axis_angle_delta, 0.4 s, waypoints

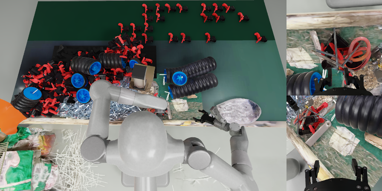R 244 -386 131, 48 68 -56, 75 -65 -15, 71. L 284 -115 137, 13 -13 -98, 1 99 -13, 26. Camera 31 0 1281, 30 2 -95, 1 -100 -1

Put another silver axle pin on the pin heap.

right position: 0.0 0.0 0.0; rotation: -0.75 0.55 0.36 0.1
left position: 0.3 -0.3 -2.9; rotation: 0.62 0.78 0.06 0.1; gripper: 2.4
